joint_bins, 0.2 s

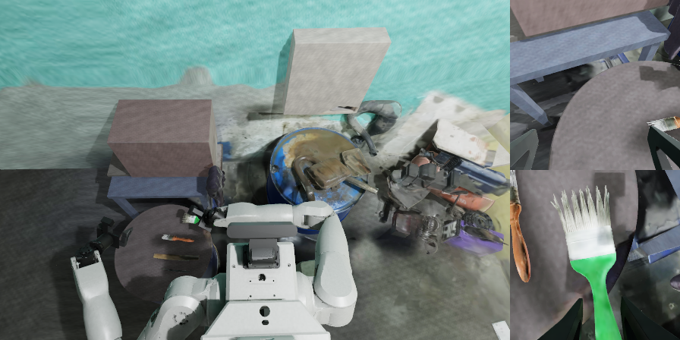R joints -56 -14 92 100 -83 -51 -35, 407 250 82, 22 45 -86, 92 -39 4, 31. L joints -42 32 51 -111 23 30 55, 344 592 193, 77 -29 -57, -35 -94 0, 89. Camera -80 38 1438, 50 -3 -87, -2 -100 2

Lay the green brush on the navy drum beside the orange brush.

125 146 138 100 133 136 143 0 128 128 128 128 128 128 128 252
